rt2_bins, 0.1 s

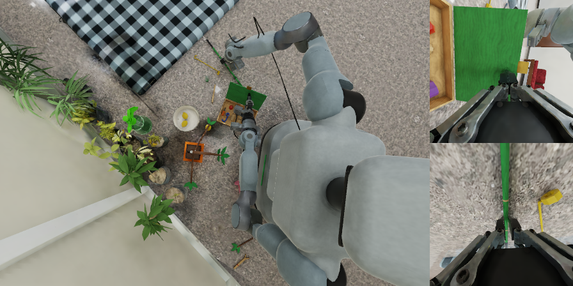R 332 -638 13, 23 -23 -94, 72 70 0, 10. L 158 -401 160, 3 -90 -43, 3 -43 90, 0. Camera 286 -44 1251, 2 -6 -100, -99 -15 -1

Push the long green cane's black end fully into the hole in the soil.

0 128 128 128 128 128 128 255 128 128 128 128 128 128 255
